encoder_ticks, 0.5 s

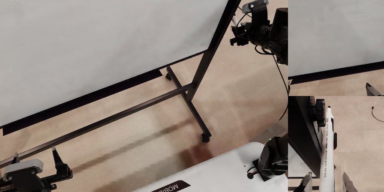R joints -26 94 48 13 -23 -14, 428 -421 106, 85 4 -53, 4 -100 -1, 38. L joints 4 2 0 -5 8 7, 245 291 132, 98 -8 -17, -10 -99 -8, 88. Camera 27 72 763, 39 -14 -91, -36 -93 -1
1756,3115,2598,2194,1788,1893,38,2090,2070,2047,1990,2141,2129,88

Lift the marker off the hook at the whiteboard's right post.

1760,3123,2606,2207,1789,1901,0,2090,2070,2047,1990,2141,2129,88
